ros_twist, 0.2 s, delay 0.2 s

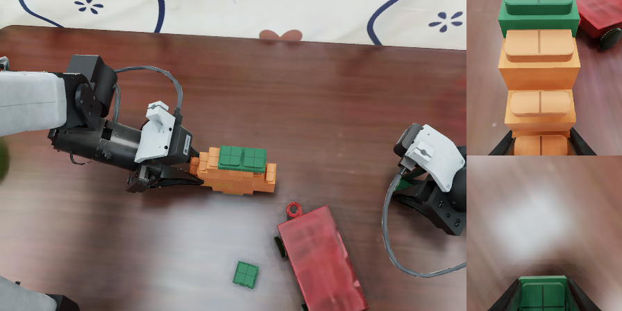R 235 -225 32, 27 45 -85, 84 -54 -1, 30. L 242 87 55, -5 -84 -54, -100 5 2, 30. Camera 54 4 566, 39 5 -92, 6 -100 -3

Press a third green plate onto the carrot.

right_twist: {linear: {x: -0.002, y: 0.172, z: 0.122}, angular: {x: 0.01, y: -0.01, z: 0.39}}
right_gripper: {position: 0.000}
left_twist: {linear: {x: 0.000, y: 0.000, z: 0.000}, angular: {x: 0.00, y: 0.00, z: 0.00}}
left_gripper: {position: 0.000}
